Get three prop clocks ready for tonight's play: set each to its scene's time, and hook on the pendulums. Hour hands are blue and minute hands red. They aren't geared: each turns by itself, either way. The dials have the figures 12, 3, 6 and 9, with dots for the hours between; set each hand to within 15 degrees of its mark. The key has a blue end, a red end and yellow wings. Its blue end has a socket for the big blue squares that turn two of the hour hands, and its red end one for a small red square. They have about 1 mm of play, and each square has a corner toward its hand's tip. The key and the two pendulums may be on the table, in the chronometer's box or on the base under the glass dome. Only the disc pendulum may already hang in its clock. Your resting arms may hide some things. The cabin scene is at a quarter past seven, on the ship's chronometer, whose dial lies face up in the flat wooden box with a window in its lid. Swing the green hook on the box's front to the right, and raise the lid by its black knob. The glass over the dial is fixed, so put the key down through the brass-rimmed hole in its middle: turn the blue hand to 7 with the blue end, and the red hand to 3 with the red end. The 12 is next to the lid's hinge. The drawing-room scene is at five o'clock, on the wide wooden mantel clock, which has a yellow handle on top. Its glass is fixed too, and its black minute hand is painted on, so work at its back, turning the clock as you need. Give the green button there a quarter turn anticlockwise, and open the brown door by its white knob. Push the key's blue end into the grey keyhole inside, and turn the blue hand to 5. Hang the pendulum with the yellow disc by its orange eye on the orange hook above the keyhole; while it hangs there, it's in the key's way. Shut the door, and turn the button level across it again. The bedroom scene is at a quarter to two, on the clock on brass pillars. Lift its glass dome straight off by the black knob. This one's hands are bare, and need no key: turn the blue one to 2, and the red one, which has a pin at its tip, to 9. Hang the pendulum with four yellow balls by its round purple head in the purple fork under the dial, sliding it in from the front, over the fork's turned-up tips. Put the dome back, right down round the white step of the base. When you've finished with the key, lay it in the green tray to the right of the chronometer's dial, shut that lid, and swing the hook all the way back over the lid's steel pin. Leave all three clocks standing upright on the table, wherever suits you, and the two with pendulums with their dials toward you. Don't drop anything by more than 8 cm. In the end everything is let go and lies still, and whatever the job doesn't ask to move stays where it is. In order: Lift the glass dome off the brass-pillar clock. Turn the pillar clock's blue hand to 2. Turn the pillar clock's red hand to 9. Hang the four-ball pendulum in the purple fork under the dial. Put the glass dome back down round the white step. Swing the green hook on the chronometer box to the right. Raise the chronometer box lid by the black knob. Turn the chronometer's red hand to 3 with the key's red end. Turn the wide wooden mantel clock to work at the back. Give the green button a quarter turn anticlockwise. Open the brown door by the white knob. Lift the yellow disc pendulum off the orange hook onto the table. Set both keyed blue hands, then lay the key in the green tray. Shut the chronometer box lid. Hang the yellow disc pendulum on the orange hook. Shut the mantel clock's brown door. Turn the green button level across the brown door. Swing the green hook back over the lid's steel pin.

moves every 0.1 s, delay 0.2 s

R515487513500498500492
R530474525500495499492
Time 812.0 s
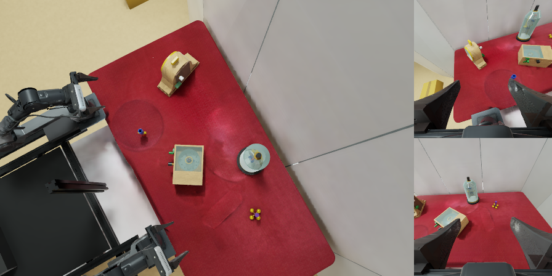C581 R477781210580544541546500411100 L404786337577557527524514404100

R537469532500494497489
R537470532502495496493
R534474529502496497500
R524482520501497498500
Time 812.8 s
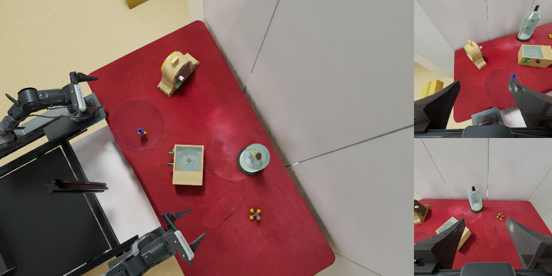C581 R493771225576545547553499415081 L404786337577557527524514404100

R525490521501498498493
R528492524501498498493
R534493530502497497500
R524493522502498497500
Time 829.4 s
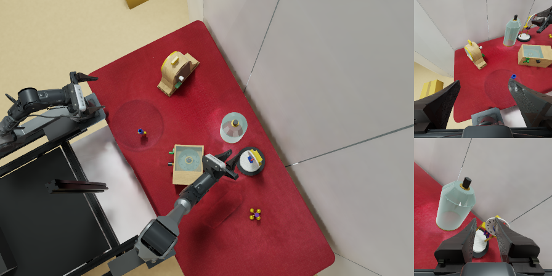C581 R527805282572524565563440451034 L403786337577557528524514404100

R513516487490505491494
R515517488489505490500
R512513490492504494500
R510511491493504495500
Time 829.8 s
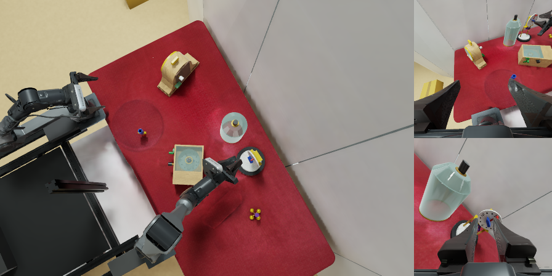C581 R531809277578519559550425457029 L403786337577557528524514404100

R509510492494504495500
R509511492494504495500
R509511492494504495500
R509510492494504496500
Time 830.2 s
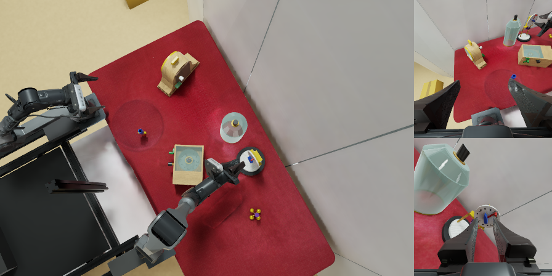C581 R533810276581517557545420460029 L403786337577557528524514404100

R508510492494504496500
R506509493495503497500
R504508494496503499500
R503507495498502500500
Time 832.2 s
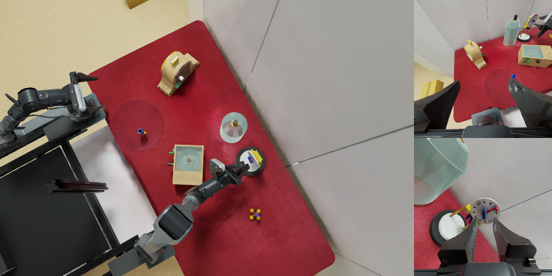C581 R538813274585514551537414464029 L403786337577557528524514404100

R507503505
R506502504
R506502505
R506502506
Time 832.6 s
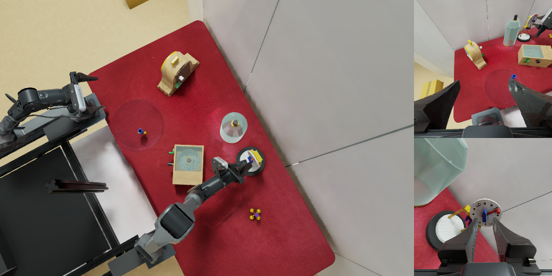C581 R541814275585515551537414464029 L403786337577557528524514404100

R505502505
R502501504
R500501503
R500501503
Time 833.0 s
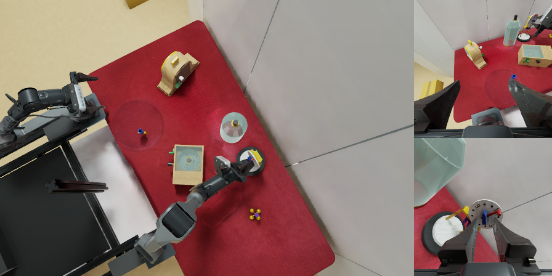C581 R542814276585516550537414464029 L403786337577557528524514404100

R500501503
R499501503
R499500502
hold
hold
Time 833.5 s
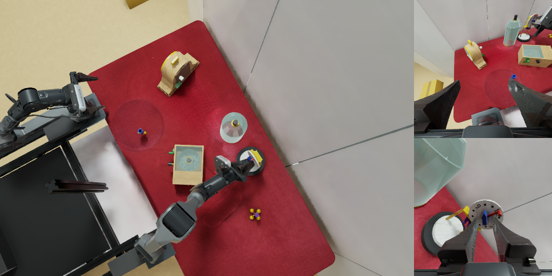C581 R542815276585516551537414465029 L403786337577557528524514404100

R500500501500499500495
R500499500500500500495
R500499500500500500492
R500500500500500500492
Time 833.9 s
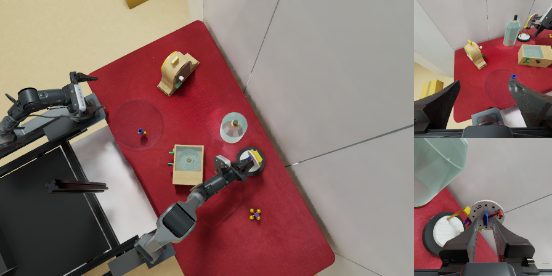C581 R542815276584516552538414465025 L403786337577557528524514404100

R500499500500500500492
R500499500500500500492
R500499500500500500493
hold
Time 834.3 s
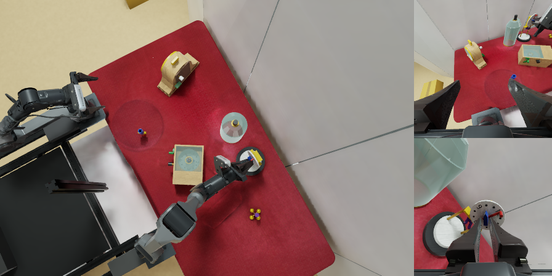C581 R542815276584516552538414465014 L403786337577557528524514404100

hold
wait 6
R500500500515503508500
R500500500530505517500
R500500500532505518500
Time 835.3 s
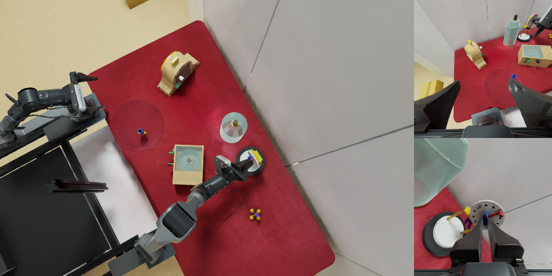C581 R542815276584516551539416463009 L403786337577557528524514404100

R501499499526505515500
R500499500520503511500
R500499500517503509500
R500499500517503509500
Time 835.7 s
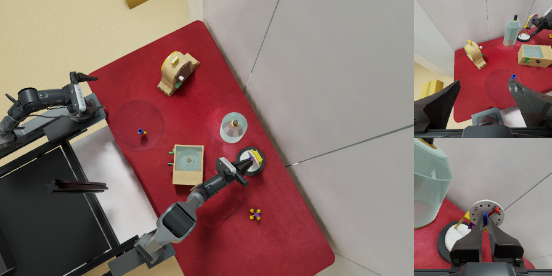C581 R542815276584517551549436440009 L403786337577557528524514404100

R500499500517503509500
R500499500527505515500
R501499499536507520500
R501499499543508525500
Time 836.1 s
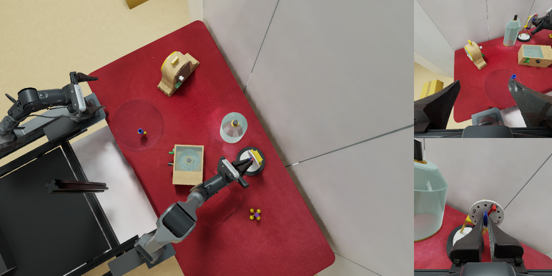C581 R542815276584517551553454429009 L403786337577557528524514404100

R501499499546508526500
R501499499547509526500
R501499498546509526500
R502499498546509526500
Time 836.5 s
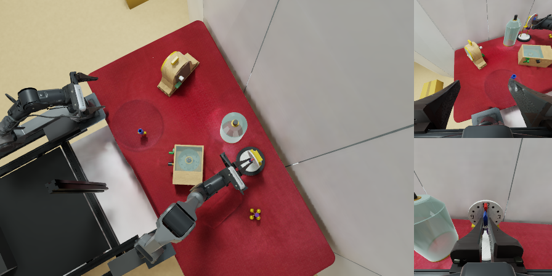C581 R542815277584517551550512414008 L403786337577557528524514404100

R502498498547509526500
R502498498547509527500
R502498498547509527500
R502497498532506517500
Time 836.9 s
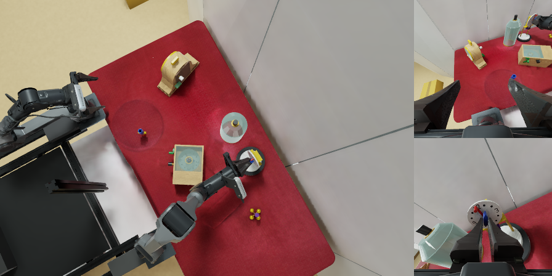C581 R542815277584518552529565430009 L403786337577557528524514404100

R502495498518504508500
R501495498507502502500
R502495498503502500500
R502495498
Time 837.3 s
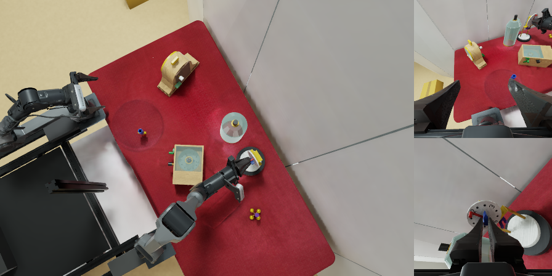C581 R542815277584518552514585449009 L403786337577557528524514404100

R502495498
R502495498502501499515
R502495498502501499515
R501496499501501499508
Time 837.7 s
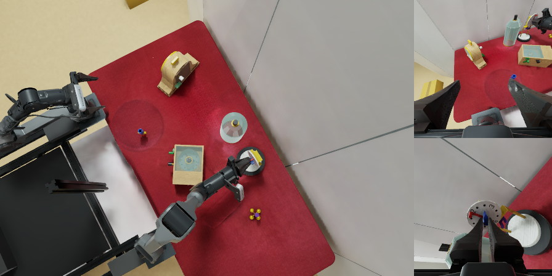C581 R542815277584518552514585449015 L403786337577557528524514404100

R501498499
hold
hold
hold
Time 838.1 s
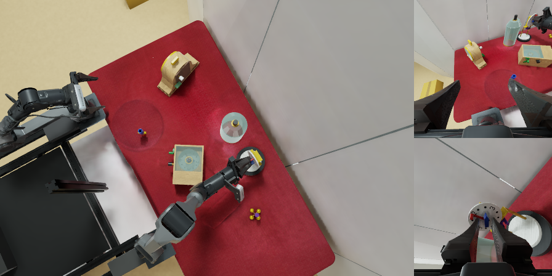C581 R542814276585517551513586450023 L403786337577557528524514404100

hold
R494500497
R490500494
R488500492
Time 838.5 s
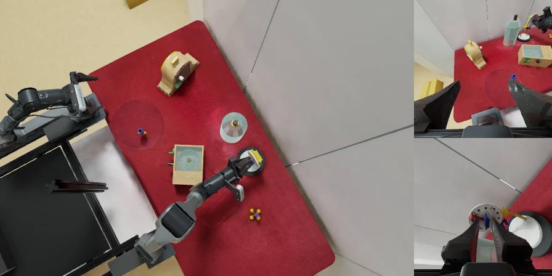C581 R542814276585516551513586450023 L403786337577557528524514404100

R490501494
R491502496
R490503496
R490504495
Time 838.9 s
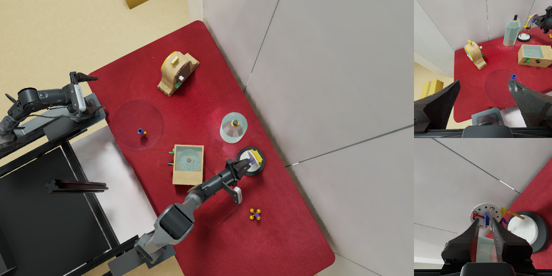C581 R540813274585515551514586450023 L403786337577557528524514404100

R489504495
R489504495
R492503496
R494503498
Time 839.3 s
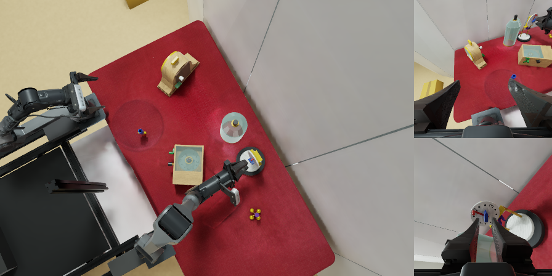C581 R537813273585515551515585450023 L403786337577557528524514404100

R496503498
R497503499
R497503499
R497503499
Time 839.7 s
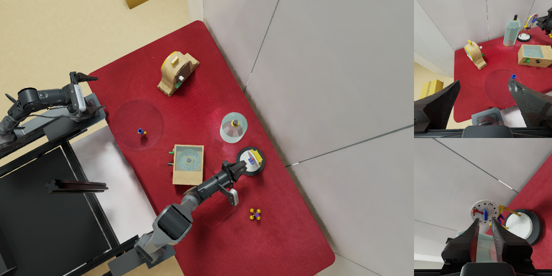C581 R537813272585515551515585450023 L403786337577557528524514404100

R497502499
R498502500
hold
hold
hold
